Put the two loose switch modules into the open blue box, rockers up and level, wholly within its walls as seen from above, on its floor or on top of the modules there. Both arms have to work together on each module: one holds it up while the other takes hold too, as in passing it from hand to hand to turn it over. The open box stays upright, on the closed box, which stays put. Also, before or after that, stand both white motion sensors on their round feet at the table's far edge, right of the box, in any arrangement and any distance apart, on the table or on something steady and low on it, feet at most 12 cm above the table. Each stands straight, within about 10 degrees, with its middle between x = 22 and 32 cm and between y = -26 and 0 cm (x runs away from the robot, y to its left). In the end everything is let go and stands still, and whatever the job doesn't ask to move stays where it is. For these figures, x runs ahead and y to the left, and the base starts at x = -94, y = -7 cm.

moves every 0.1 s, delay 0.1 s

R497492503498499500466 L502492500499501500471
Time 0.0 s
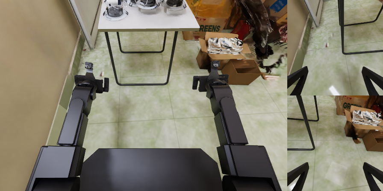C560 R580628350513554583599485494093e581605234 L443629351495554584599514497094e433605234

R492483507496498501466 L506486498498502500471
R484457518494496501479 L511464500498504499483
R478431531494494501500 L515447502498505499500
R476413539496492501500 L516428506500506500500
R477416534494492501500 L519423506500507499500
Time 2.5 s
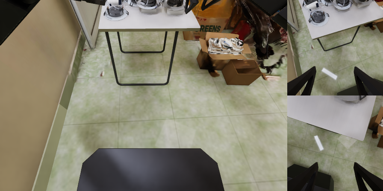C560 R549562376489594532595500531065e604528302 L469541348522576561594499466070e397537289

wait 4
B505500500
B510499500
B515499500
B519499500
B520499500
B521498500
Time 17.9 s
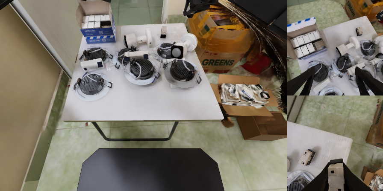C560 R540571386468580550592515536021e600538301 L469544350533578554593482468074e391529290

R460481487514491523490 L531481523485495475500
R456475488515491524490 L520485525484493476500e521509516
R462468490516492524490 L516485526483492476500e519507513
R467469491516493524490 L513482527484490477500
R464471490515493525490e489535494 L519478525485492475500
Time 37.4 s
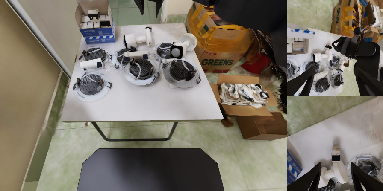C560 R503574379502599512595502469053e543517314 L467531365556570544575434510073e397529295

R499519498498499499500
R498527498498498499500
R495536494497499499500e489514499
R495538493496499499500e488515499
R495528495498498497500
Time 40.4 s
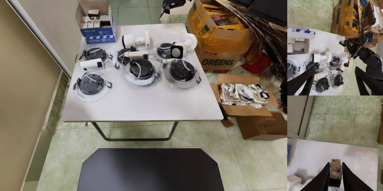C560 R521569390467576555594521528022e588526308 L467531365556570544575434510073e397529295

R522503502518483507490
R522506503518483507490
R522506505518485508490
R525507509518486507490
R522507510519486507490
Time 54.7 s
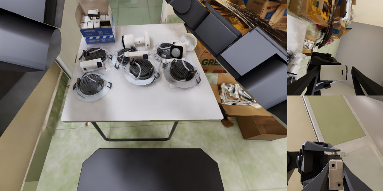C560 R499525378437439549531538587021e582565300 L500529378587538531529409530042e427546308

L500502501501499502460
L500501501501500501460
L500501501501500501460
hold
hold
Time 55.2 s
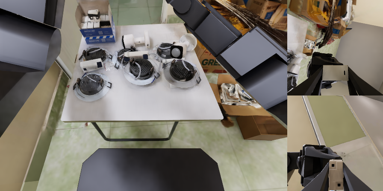C560 R499526378437439549531538587021e582565300 L500529378587538531529409530042e427546308

R500500500500500500540
R500500500500500500540
R500499500500500500534
R500500500500500500514 L502500498
L502500498
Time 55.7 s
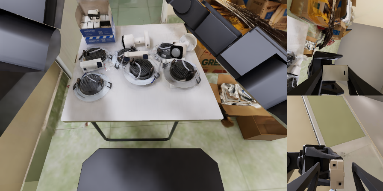C560 R499526378437439549531538587059e582565300 L499529378587538532529409529042e427546308

L502499499
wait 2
R505503497
R510508495
R527519491500502497500 L499501499500500501490
R543525487501503494500 L498502498500500503490
R539521484504499488517 L477507496503497510490
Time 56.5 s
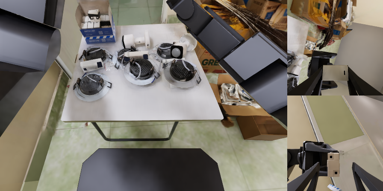C560 R506533376436442550534538586059e588565297 L499530378586540531531410530042e424545307

R525513483507494483517 L455511496506494517490
R513502483509491479510 L447512490510495523490
R510498487510490476500e522471502 L455512484510497526490
R513492490512490476500e518466505 L465510478511500527490
R515497495511491476500 L467509477512501527490
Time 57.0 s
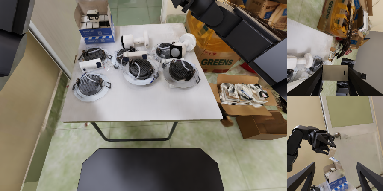C560 R513539366411465530527513595075e601558293 L478539373563565543561424524042e409540301

R514502495510491475500 L464511478511500527490
R511502495510491475500 L463512478510499527490
R507502492510490476500 L465512479510500527490e475481483
R505502492510490476500 L467513478510501527490e477482484
R506503492511490476500 L473522482508501526490
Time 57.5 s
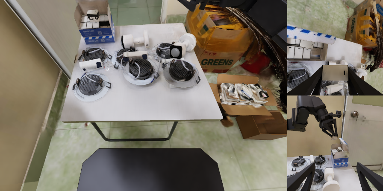C560 R516545359400509504503487599075e604541297 L457548364523579557591462516041e396530294

R507502492511490476500 L476526488509501527490
R509502492510490476500 L489531495508502525490
R510502492511490475500 L499535499507504523490
R511502493511490476500 L501527501504504517490
R509502491511490476500 L503518500503503511490
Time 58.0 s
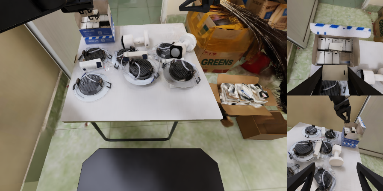C560 R522550354412547492479476595075e603528300 L450563363495575565599496513041e394526292

R504503491511489476500 L503504502503501505490e505504504
R502503487511487475500 L505500500
R499500486511486476500e486462506 L507499500
R501500485512485475500e486459504 L506500499
R501500484512485474500 L506499500
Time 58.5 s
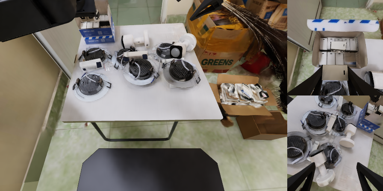C560 R527555350443581490452476584075e598514302 L449564364491573568599501512041e395527294

R499503483511485474500 L505499500
R495510483511483473500 L503500500
R493514485511483473500
R491518487509484475500
R495521491509486476500
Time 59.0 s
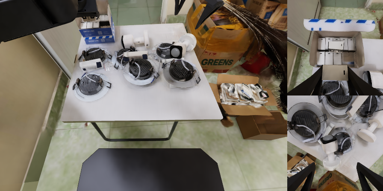C560 R528563344486599497427491567075e589499304 L450564364492573568599500512041e396527294

R506515497507492483500e478476500
R516507499504497489500e491475495
R516497501503499494500
R504496499
R501497498
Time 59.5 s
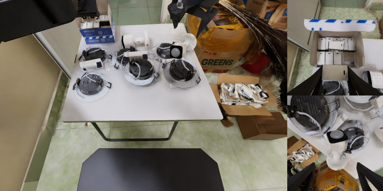C560 R531568345503600503422501562075e581493305 L451564364492573568599500512041e396527294

R501497498
R501497498
R501497499
R502497500
R501496500
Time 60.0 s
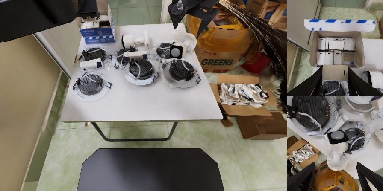C560 R531568344503600503421501562075e581493305 L451564364492573568599500512041e396527294

R501497501
R500498500
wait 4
R498504500500499498500 L499502502
R495508500499499497500 L497504505
R486519497497497495500 L494510511
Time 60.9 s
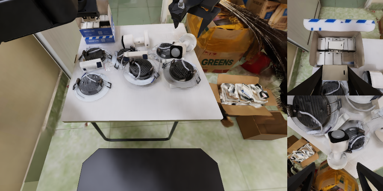C560 R532568344504600503421502562075e579492306 L451564364493573568599500510042e396528294

R478528495495496494500e460501511 L490514516
R484533495496497496500e465500509 L489518515
R501533496498500495500 L490518511499497500490
R508526497499502498500 L493514507
R506525494 L495512505
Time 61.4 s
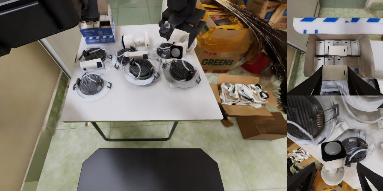C560 R527579343510599502420507559075e571493308 L449571369492572569599500511042e396533294

R503522493e498508503 L497507504
R502519492497501500500e495505503 L497505503
R501511495 L495502503
R498506496 L496501503
R497505497 L496501502
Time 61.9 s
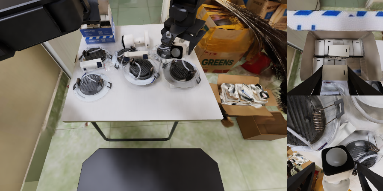C560 R529584342510600500421508561075e571494308 L449573370492572569599500511042e396534294

R497505497 L496502502
R497505497 L496502502
R498503498 L497501502
R499503498
R499503498
R499503498
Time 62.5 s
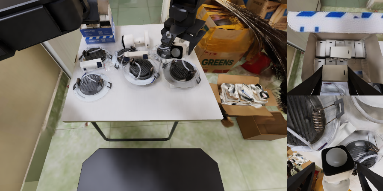C560 R529584342510600500421508561075e571494308 L448573370492573568599500512042e396534294

R499502498
R499502499
hold
hold
hold
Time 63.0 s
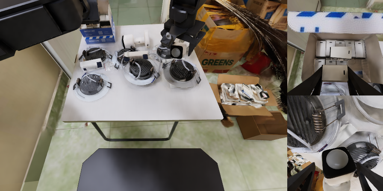C560 R529585342510600499421508561075e571494309 L448573370492573568599500512042e396534294

hold
hold
R499500500500499499460 L500500500500500500522
R500500500500500500460 L500500500500500500522
R500500501500500500460 L500500500500500500520
R502499501500500500460
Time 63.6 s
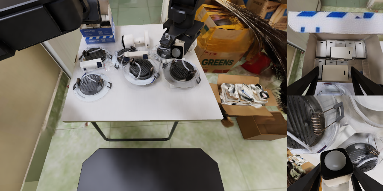C560 R528585342510600499421508561049e570494309 L448573370492573568599500512061e396534294

R501499501500500500460
R501500501500500500460
hold
R502494502 L501495499
R502488503 L501491498
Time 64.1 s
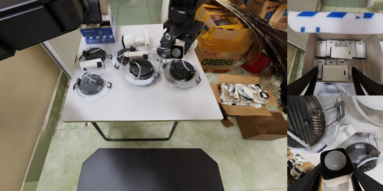C560 R529585341511599499421509560049e570494308 L448573370492573568599500512061e396533294

R500474508501501501490 L501479495
R499461514502502502490 L501465494
R496457524503508508490 L494458486503501500500
R492460530503513513490e501478491 L482460478503500501500
R492472532501518517490e503487494 L471461470502504502519
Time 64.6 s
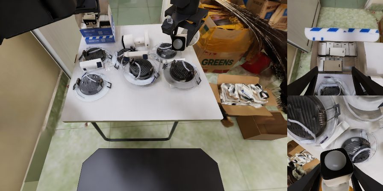C560 R526575344500600493424504565049e571491307 L447561365493573567599499512061e392526290

R497477536501521518490 L470459467503509501519
R496480538501523520490 L470454467503513500511e457487450
R500483537500524521490 L471452470504515499500
R500487537499523521490 L488461481505513498500
R500490535498523521490 L503473488504510499500
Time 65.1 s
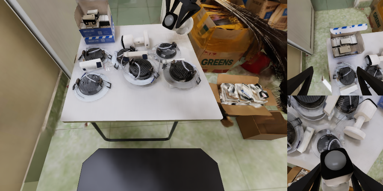C560 R519567359461592497456484589049e575492307 L435542351508572569599500489079e377520273

R499489536498523521490 L513485494502507500500
R500487535499523520490 L507491497502503500500
R501488535499523520490e519520501 L504495499
R501490532499521520490e520522501 L502495499
R494494530498521523490 L502496499
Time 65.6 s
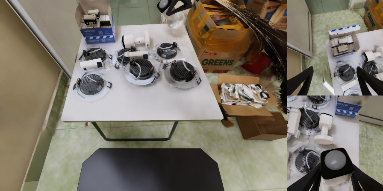C560 R515563372434574511495480598049e580500308 L438540351511571569599500485079e376519271

R492498526498521520490 L502495499
R484502521497519520490 L502496499
R477504513497516521490 L501496499
R472506511497514521490
R472505509497513520490
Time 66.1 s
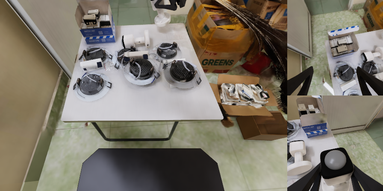C560 R507565384420548535535490593049e584513309 L438539350511570570599500484079e376518271

R479506510499511515490
R483506507499507511490e497524502
R486504504500503506490e495516502
R491501504501501503490
R498496505
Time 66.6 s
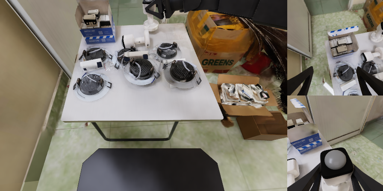C560 R501570388418536544547499588049e583523310 L438539350511570570599500484079e376518271

R502494506
R502494505
R501494505
R501494505
R501494505
R500494504
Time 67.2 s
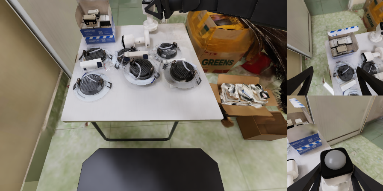C560 R502570389418536545548498588049e583523310 L438539350511570570599500484079e376518271

R499495502
R499497501
R499498500
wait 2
R500501500
R501504500499500501490
R502509500
R503512500
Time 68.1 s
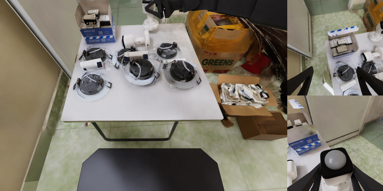C560 R502569389418535546548498588049e583523310 L438539350511570570599500484079e376518271

R503517499498500500490
R501519497
R501515499
R501511499
R501508499499500499536
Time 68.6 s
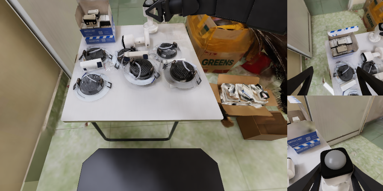C560 R502573389418534545548499588049e582525311 L438539350511570570599500484079e376518271

R501508499499500499536
R501507498499500499532
R501507498499500499512
R501507498
R501507498
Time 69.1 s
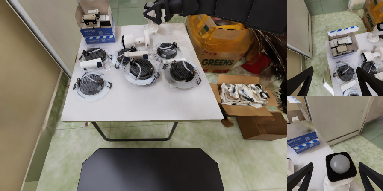C560 R502573390418534546548499588083e582526311 L438539350511570570599500484079e376518271

R501506498
R508501498
R514495497
R530484494500502500500
R546474493500504500500
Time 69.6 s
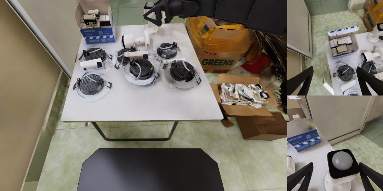C560 R507575387419537545548501588083e588524308 L438539350511570570599500484079e376518270

R549461489501503501500e552484477
R540450487503501501500e548481475
R511450479503496499467
R492455475501492494467
R473467474499489487479
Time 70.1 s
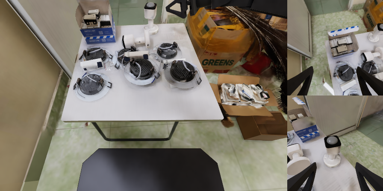C560 R521562381421543545549499587051e599518302 L438539350512570570599500484079e376518271

R464481476499487480500
R458496476497486476500
R456501475496486475500
R465501479496488474500e460478513
R473499484497490474500e459480511
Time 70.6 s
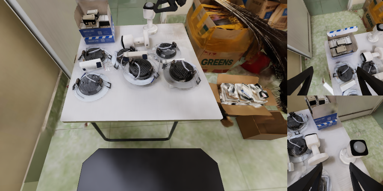C560 R505564369441578523526491596049e586506307 L438539350511570570599500484079e376518271

R476497489497492476500
R477494490498492475500
R477496491498491474500
R477498490498491474500
R479499493498492474500
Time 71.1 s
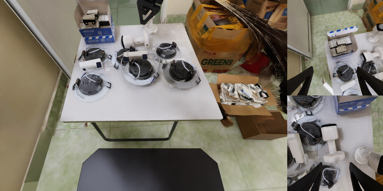C560 R494568360481598508504493600049e561500311 L438539350512570570599500484079e376518271

R481499494498492474500e439496498
R487500500499494476500e442501496
R492504502498495479500
R510503511500499485500
R520504515500504492500
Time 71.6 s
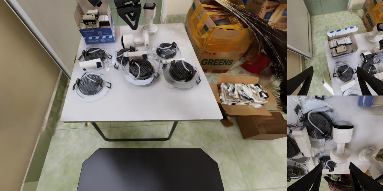C560 R489570357523597503488500599049e536500310 L438539350511570570599500484079e376518270

R520501512499504496500
R511498508500504500500e500498500
R505499504e500497499
R506497503
R503496502
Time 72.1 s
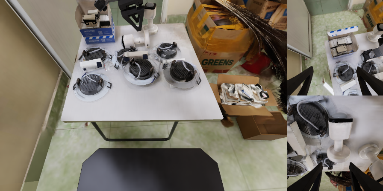C560 R493572359525597501491501600049e533502310 L438539350512570570599500484079e376518271

R502495502
R502496502
R502496502
R502496502
R502496502
R501498501
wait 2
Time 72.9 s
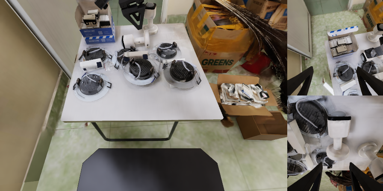C560 R493571359525597502492500600049e534501310 L438539350512570570599500484079e376518271

hold
R500505500501499501500
R499510500503499502500
R503519500504499502500
R504526499505499503500
R502531497503498502500
R499535492499497500500
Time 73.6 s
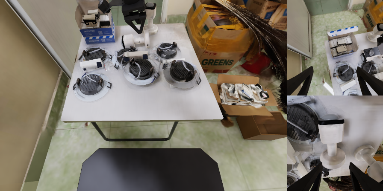C560 R494577362518598511493490599049e537503311 L438539350512570570599500484079e376518271

R497535492e503527506
R498537492497498499500e504530507
R493527492496499503500
R499515499
R500507501
